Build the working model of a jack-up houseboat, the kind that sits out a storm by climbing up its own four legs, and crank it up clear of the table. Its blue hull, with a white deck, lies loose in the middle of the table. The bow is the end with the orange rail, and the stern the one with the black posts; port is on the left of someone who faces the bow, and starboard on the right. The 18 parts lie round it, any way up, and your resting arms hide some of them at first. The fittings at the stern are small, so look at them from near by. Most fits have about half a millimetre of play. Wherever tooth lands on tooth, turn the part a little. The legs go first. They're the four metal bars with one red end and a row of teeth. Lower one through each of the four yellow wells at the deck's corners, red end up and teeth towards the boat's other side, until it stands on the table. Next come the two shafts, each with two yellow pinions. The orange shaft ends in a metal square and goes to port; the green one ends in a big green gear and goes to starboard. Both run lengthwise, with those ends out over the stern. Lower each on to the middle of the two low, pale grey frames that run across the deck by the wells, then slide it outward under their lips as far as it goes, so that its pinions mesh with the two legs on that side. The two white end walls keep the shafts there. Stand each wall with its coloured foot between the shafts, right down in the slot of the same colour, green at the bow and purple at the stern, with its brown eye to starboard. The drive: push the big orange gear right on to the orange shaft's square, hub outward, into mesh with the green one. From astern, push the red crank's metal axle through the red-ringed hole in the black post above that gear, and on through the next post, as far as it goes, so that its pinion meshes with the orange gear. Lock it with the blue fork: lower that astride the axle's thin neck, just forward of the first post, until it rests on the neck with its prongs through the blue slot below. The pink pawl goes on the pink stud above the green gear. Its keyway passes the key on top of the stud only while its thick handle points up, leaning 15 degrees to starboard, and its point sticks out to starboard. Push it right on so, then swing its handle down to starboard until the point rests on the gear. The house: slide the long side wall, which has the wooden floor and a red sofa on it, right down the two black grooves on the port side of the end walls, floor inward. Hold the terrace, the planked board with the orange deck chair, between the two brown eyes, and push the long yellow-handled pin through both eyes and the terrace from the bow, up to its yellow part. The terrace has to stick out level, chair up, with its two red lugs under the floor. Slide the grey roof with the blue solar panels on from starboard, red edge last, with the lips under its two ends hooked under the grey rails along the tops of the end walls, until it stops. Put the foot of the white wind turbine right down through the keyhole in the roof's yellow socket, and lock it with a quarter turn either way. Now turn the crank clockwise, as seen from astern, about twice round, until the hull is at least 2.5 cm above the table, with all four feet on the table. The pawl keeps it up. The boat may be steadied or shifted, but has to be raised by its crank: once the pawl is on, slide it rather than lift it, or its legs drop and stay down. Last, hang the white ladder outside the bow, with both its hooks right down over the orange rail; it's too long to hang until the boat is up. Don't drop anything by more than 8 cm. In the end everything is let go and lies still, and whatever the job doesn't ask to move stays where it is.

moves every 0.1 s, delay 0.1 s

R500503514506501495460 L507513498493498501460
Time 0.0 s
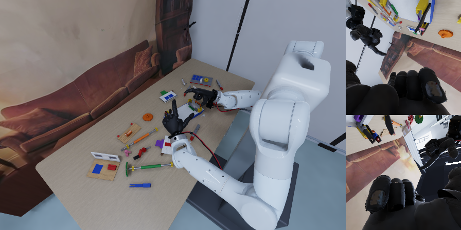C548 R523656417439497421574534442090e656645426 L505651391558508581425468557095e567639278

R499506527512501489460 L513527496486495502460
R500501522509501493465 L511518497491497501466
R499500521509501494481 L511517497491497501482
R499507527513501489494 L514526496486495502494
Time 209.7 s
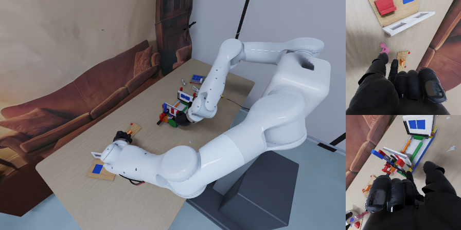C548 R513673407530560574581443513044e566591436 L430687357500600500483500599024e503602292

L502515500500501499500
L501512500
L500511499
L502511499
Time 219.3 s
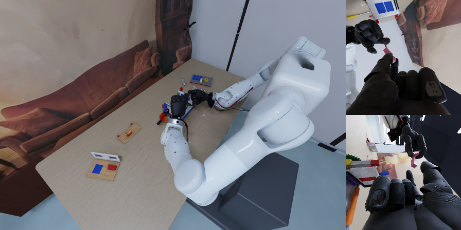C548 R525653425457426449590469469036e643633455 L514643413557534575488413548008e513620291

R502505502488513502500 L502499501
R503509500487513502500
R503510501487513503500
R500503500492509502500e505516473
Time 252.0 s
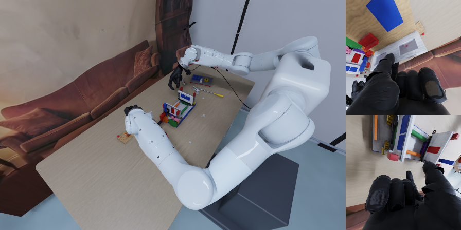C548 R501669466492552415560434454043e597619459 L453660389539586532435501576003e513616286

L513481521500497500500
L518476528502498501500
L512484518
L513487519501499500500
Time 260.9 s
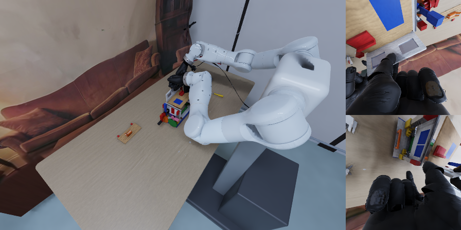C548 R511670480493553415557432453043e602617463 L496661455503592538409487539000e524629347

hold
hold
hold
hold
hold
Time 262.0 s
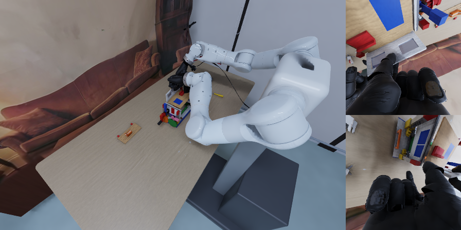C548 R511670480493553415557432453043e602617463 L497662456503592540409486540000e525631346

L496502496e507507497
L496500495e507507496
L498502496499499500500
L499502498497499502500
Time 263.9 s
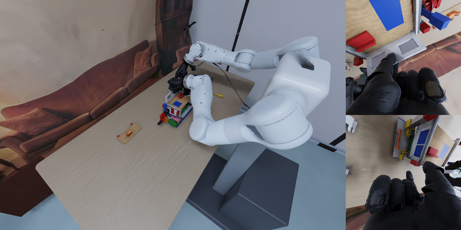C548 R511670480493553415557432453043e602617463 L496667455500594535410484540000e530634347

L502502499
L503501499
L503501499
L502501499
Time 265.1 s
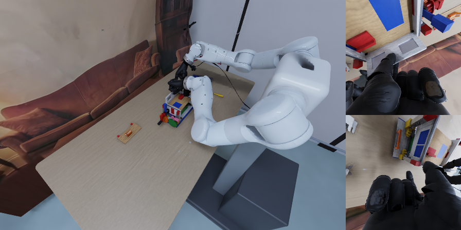C548 R511670480493553415557432453043e602617463 L496669455499594535410484540000e532635347

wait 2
L500504500
L500507500
L500510500
L500511500
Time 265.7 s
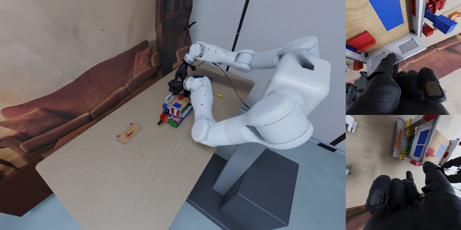C548 R511670480493553415557432453043e602617463 L496671455500593535410484540000e533635347

L500513499
L500514499
L500513500
L500511500
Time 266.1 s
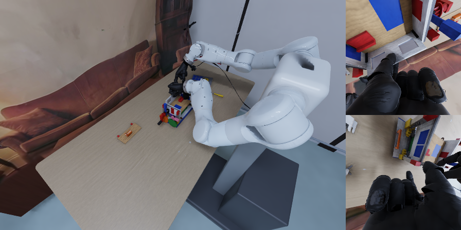C548 R511670480493553415557432453043e602617463 L496676455500594535410484540000e534636347

L500509499
L500508499
L500507500
L500505500e508503501
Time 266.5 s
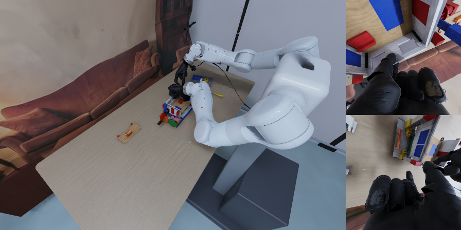C548 R511670480493553415557432453043e602617463 L496679455500594535410484540000e535637347

L500505500e508503501
L500506500
L500504499
L500502499
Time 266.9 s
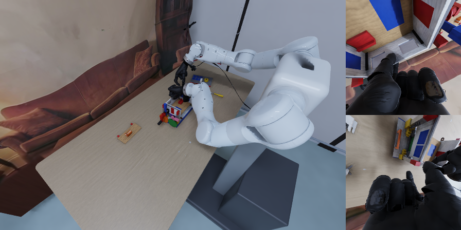C548 R511670480493553415557432453043e602617463 L496681456499593536410484540000e537638347

L500502499
L500502499
L500502499
L500502499
L500502499
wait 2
L500501499
L500500500
L500500500500500500520
L500500500500500500520
L500499500500500500513
L499497501
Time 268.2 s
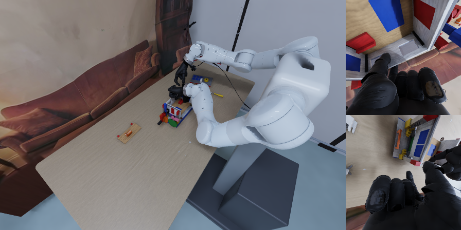C548 R511670480493553415557432453043e602617463 L496682455500594535410485540017e537638347

L499497502
L499498501
L499498501
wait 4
R512504501500507504487 L500487495
R524508502500514508487 L501475491
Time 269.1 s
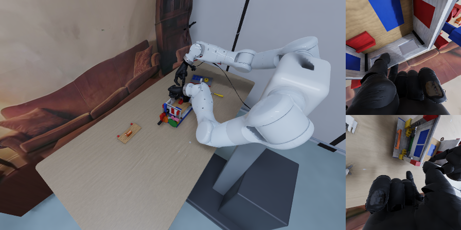C548 R511669480488552416557434451038e607619463 L496680454500594535409485540017e536638346

R532513503500514507500 L494469489500501501513
R526510499500511507500 L488470487500502500513
R520507499500509506500 L485473486500501500506
R521508500500510505500 L482474486
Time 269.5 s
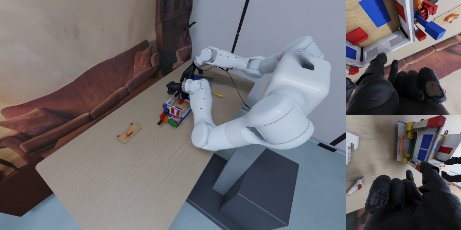C548 R522674481467550420553440441032e626627462 L492668449500594534410485541029e530637341

R521507501500510506500 L481475485500501500500
R522508501500510506500 L477475483
R514505500500506503500 L486484490
R515505499500506503500 L484489488500501501500
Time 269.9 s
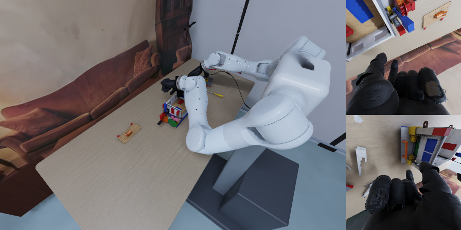C548 R529676481454547425549443434032e640631458 L485659443500594535411485542029e525635335

R517504502501510505500 L479491482499502500500
R524509502501512504500 L470488476499501500500
R515505499501506502500 L483491487
R515505499501506502500 L482495487e499501488
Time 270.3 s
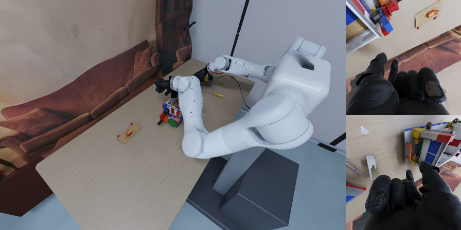C548 R535678482442545432544447428032e649633454 L477657437501594533412486545029e521634330

R517504502502510503500 L478498482500502500500e498501483
R523509501502512502500 L470499474
R514505499502507502500 L481500484
R514505499502507502500 L483503486499501500500
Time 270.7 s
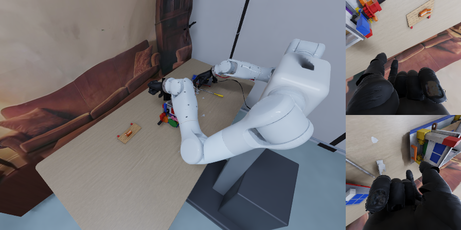C548 R541680482432545441536451421032e657634448 L468655430501594533413485546029e519633324

R518505501502510503500 L479508481
R522509499502511503500 L469509474499501500500
R514506499501507501500 L482506484
R514505499501507501500 L483509484
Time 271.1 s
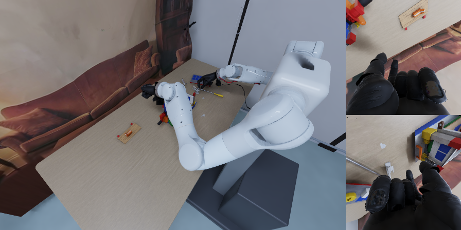C548 R547682483424544452527455415032e664635441 L460656423502595532414485549029e517632318

R518504502503510502500 L480513483499501500500
R523509499503511502500 L472517475498501500500
R514506499502507501500 L483511484
R514506499502507500500 L484514485
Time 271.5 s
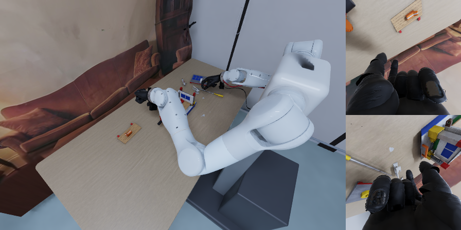C548 R554684483417543464517459411032e669636433 L452660417502595532415485551029e517631313

R518505502504510500500 L481518484499501500500
R522508499504511500500 L475523476498501500500
R513505499502507500500 L485514485
R514505499502507499500 L486517486
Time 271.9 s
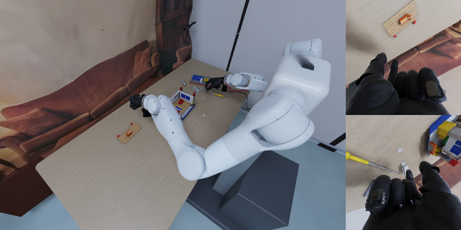C548 R561686484413544477506463407032e673636425 L444666411502595531416485553029e516630310

R518505502504510500500 L483522486499501499500
R522508499504511500500 L479528479
R514506499502506499500 L486517486
R514505500503507499500 L488519488499500500500
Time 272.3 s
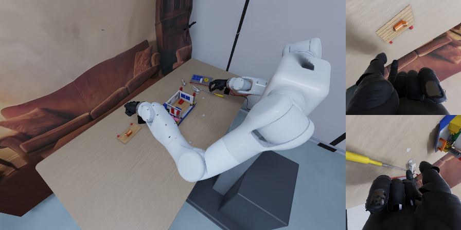C548 R568689484411545491493468406032e674637416 L437675405503596529416486553029e516630309

R519505502505510499500 L487526488
R522509499504511499500 L484533484499501499500
R513506499502506499500 L492521491
R514506499503506498500 L491520491
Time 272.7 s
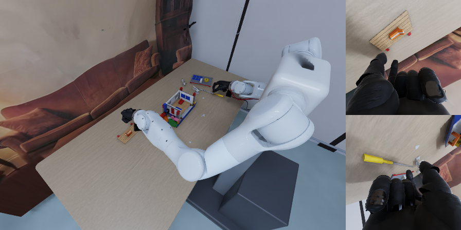C548 R574690485411546505481474405032e675637410 L432683401504595529418486555029e516630309

R520507501506509497500 L488526491
R523511499505510496500 L485534485498500500500
R514507498503506497500 L491521490
R516506499504507497500 L498507496
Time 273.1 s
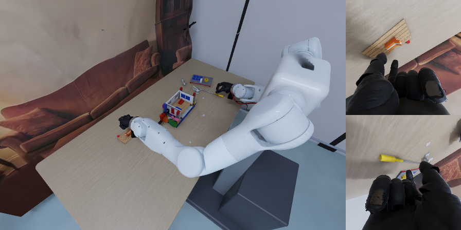C548 R581693486414548518470482406032e674637403 L428693397504596529418486555029e516630312

R521508501506509496500
R521511499505509496500
R512506498502505498500
R510505498502504498500
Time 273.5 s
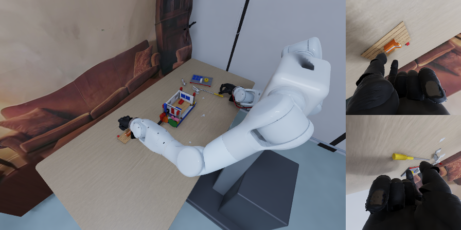C548 R588695486420550532458490410032e672638397 L427694396504596529418487555029e515630313

R512504500503505498500
R511506500502504498500
R509504500502503498500
R509503500502503498500
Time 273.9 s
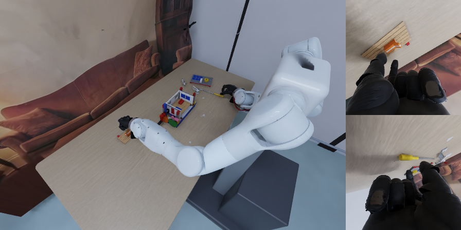C548 R591697486422551537454494411032e671638395 L427694396504596529418487555029e515630313

R509503500502504498500
R509503501502504498500
R508503501502503498500
R505501501
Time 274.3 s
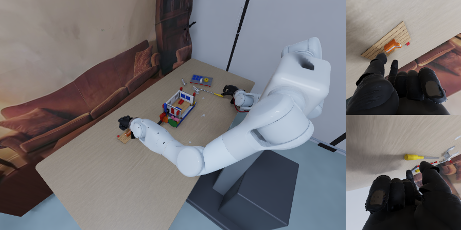C548 R595698486425551542450498414032e669638393 L427694396504596529418487555029e515630313

R502501501
hold
hold
hold
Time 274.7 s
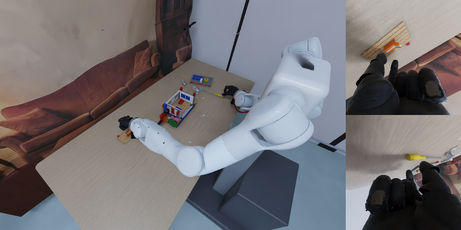C548 R595698486426552543449499414032e669639393 L427694396504596528418487555029e515630313

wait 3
R496506504500499500500 L498509500
R492511507500497500500 L497515499500501499500
R493509506 L497513498
R494509504 L495508498
R494509504500499500500 L497508500
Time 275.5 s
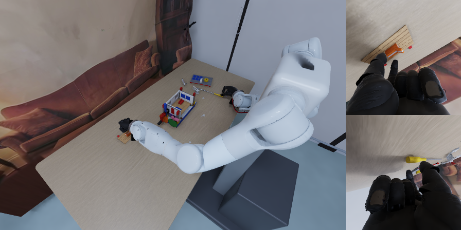C548 R593702489426552542450500413032e667640395 L427699396505596529418487556029e515630316

R494508503 L498508499
R496506502500498501500 L497505499
R496505502 L497505500
R497506502 L497505500
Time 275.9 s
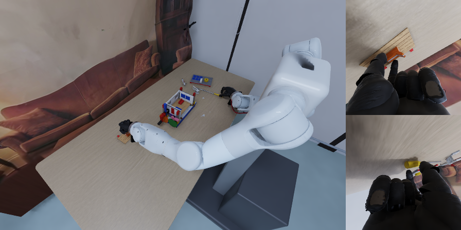C548 R591705490424551541452499412032e665642396 L426702396505596528418487556029e515630319

R496506502 L498506499
R496506501 L497505499
R497503500500500500488 L498502500500500500488
R498501500500500500488 L498499500500500500488
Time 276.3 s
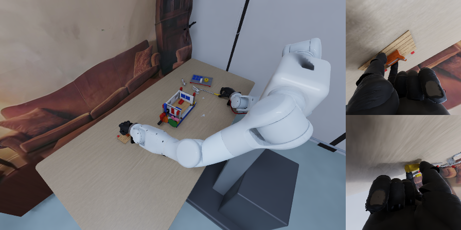C548 R590706491424551541452500412025e664643397 L426705396505596528418488556025e515630320

L499499500
hold
hold
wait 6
R500500500500500500481 L499500500500500500482
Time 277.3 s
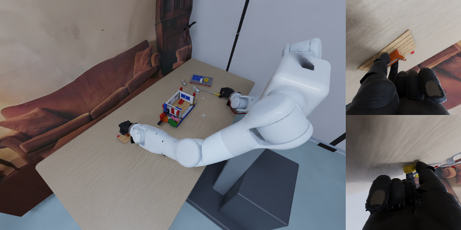C548 R590706491424551541452500412020e663643397 L426704396505596528418488556019e515629321

R500500500500500500481 L499500500500500500482
R501501499499500500490 L500500500500500500490
R500500500499500500490 L501500501501500500490
R500500500500500500490 L501500500500500500490
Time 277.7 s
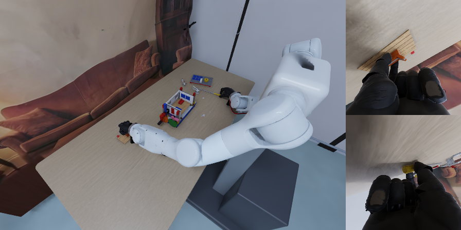C548 R590706491424551541452500412014e663643398 L425704396505596528418487556013e515629321

hold
hold
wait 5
R500485500 L501483499
R500471500 L503467499
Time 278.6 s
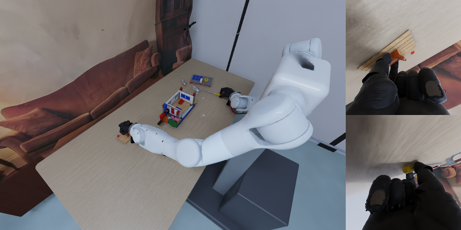C548 R590706491425551541452499412014e664642398 L426703396505596528418488556013e515629319

R499463500502495501490 L513454495501500500490
R499464500502490501490 L525452492500501499490
R501478500502488501490 L525458491
R501489500503488501490 L522464495500501499490
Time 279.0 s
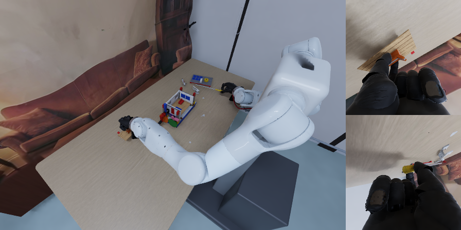C548 R590693490421550535460500408014e672638399 L432687392506596527418490556013e516629304

R502497499502488500490 L521469494
R502498500502492500490 L513479497
R502499501502493500490 L515482497500501499490
R501499500502490501490 L523480495
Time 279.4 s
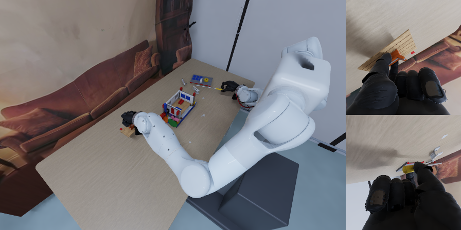C548 R590691490416548524474503403014e679633403 L439676389508596526418492556013e518627295

R502498501502488501490 L525474494499501499490
R503499501501492500490 L518483497
R503499501502493500490 L520487499
R501499499502489501490 L529489498500500499490
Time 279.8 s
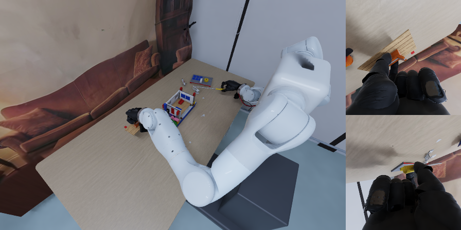C548 R590691490412546511490505401014e683630408 L449668387510596525418494556013e519625289

R502499500503488500490 L535487499499500498490
R502499501502493500490 L522490500
R502499501502493500490 L523492501
R501499500502489501490 L530493498499500499490
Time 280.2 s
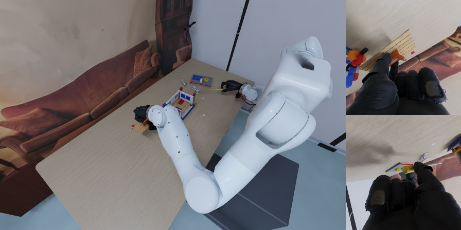C548 R590691489411545501502508400014e685627412 L459664387512596524417496556013e521624285

R502499502503488500490 L537492500499501498490
R502499502502493500490 L523494501
R500499501502493500490 L523494501500501499490e507504497
R498499500502489501490 L530493499499500498490e507504496
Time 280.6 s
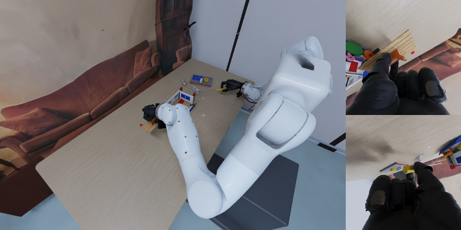C548 R590690489411545490516510402014e687625417 L470662386514596523418498557013e523624282

R499499502503488501490 L537491501
R499499503502493500490 L524494501
R497499503502492500490 L525496501499501499490
R494498502502489501490 L531495501498501498490
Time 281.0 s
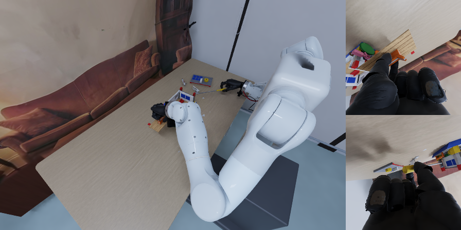C548 R590691489413544479530513405014e687623422 L482659386515596522417500556013e525625280

R494499505503488501490 L538494504
R495499503502492501490 L525496503
R494500504502492500490 L525500507499501498490
R491500502502489501490 L530501511
